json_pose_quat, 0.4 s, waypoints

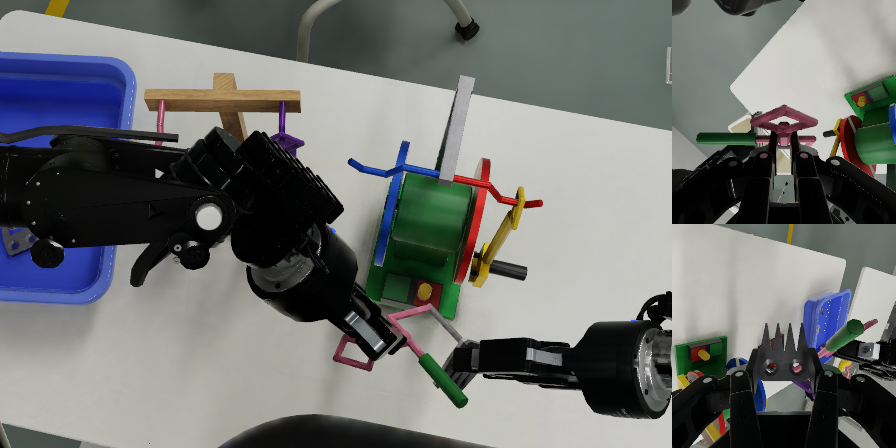R 246 -60 312, -2 73 -68, -16 67 73, 46. L 245 28 332, -6 -55 -83, 59 65 -47, 13. Camera 78 32 1034, 35 9 -93, 25 -97 0
{"right": {"position": [0.246, -0.060, 0.312], "rotation": [0.021, -0.079, 0.913, 0.400], "gripper": 0.046}, "left": {"position": [0.245, 0.028, 0.332], "rotation": [0.062, 0.308, 0.906, -0.282], "gripper": 0.013}}

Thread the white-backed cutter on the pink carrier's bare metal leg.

{"right": {"position": [0.253, -0.053, 0.307], "rotation": [0.023, -0.077, 0.913, 0.400], "gripper": 0.000}, "left": {"rotation": [0.063, 0.308, 0.906, -0.283], "gripper": 0.000}}
